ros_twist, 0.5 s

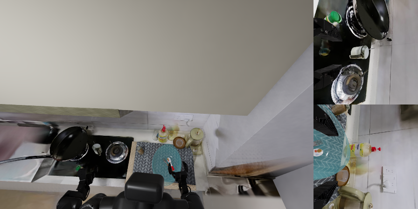R 374 -220 199, 95 16 -27, 16 -99 -2, 105. L 299 486 180, 81 19 -56, 21 -98 -4, 62. Camera -42 -32 1411, 65 0 -76, 4 -100 3

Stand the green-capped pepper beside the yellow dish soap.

right_twist: {linear: {x: 0.000, y: 0.000, z: 0.000}, angular: {x: 0.00, y: 0.00, z: 0.00}}
right_gripper: {position: 0.105}
left_twist: {linear: {x: -0.099, y: 0.179, z: -0.033}, angular: {x: 0.01, y: 0.03, z: 0.28}}
left_gripper: {position: 0.068}
